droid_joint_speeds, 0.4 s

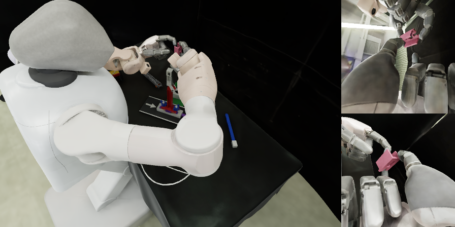R joints 112 -49 -19 105 52 -24 -27, 483 8 368, 20 97 11, -9 -9 99, 42, tips -50 -72 200, -46 -124 200, -22 -78 97, -3 -80 91, 16 -85 80. L joints 38 -47 38 110 -54 -34 16, 467 48 356, 28 -94 19, 95 30 12, 38, tips -46 74 197, -44 121 197, -25 78 97, -3 80 93, 15 86 83. Camera -18 -594 950, 36 49 -79, 80 -61 -1

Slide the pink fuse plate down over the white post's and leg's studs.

[0.00, 0.00, 0.00, 0.00, 0.00, 0.00, 0.00, 0.72, 0.000, 0.000, 0.000, 0.000, 0.000, 0.000, 0.000, 0.000, 0.000, 0.000, 0.000, 0.000, 0.000, 0.000, 0.000, 0.08, 0.08, -0.05, 0.00, -0.07, -0.06, -0.14, 0.59, 0.000, 0.000, 0.000, 0.000, 0.000, 0.000, 0.000, 0.000, 0.000, 0.000, 0.000, 0.000, 0.000, 0.000, 0.000]
